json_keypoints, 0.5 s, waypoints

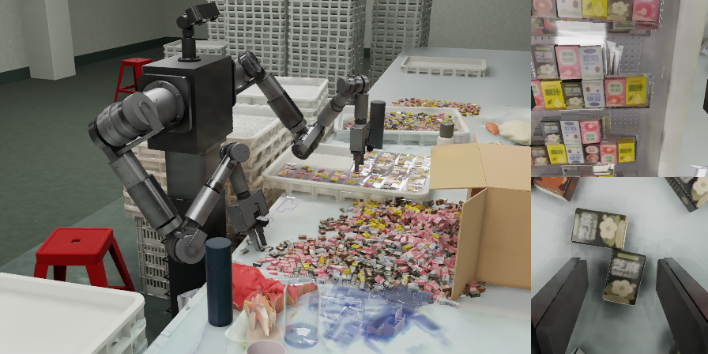R 268 -98 20, 35 -4 -94, -12 -99 -1, 32. L 462 417 137, 2 -3 -100, 1 -100 3, 80. Camera 862 -1677 857, -32 88 -34, 94 34 0
{"right": {"points": [226.5, -93.5, 133.0, 271.2, -71.8, 20.6, 265.1, -123.8, 20.4]}, "left": {"points": [459.7, 420.2, 256.7, 462.7, 367.1, 138.1, 461.8, 467.0, 135.4]}}

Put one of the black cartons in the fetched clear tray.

{"right": {"points": [226.2, -93.6, 132.5, 269.7, -82.4, 20.1, 266.1, -113.3, 20.0]}, "left": {"points": [459.8, 420.3, 256.6, 462.7, 367.0, 138.1, 461.9, 467.0, 135.3]}}
